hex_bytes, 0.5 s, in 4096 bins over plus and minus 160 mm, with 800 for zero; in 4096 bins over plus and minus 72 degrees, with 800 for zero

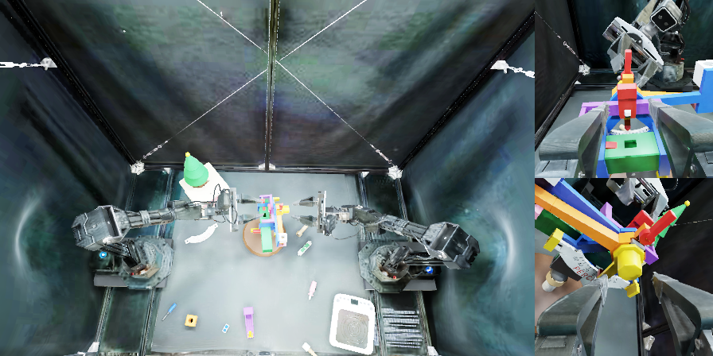R 120 1022 367, -98 15 9, -4 -70 71, 42. L -3 998 365, 100 3 8, 8 0 -100, 37. Camera 1256, 2 90 44, 100 -2 0

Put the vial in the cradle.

8037FC7B48037FC7FA5558057FE7BD80080080065F
